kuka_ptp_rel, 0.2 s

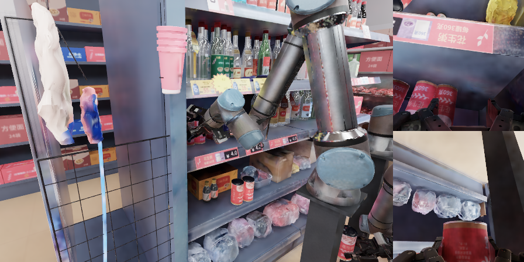R joints 199 11 104 -230 -154 63, -31 103 -28, 79 47 -39, -51 86 0, 65. L joints 110 -74 142 -206 -113 11, 475 501 430, 78 -14 -61, 8 99 -12, 75. Camera -201 1040 702, 75 -60 -27, -63 -78 -1

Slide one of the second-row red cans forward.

R: GRIP(24.1)
L: PTP_REL {A1 -0.33, A2 6.06, A3 -1.65, A4 -9.92, A5 -1.42, A6 -0.21}
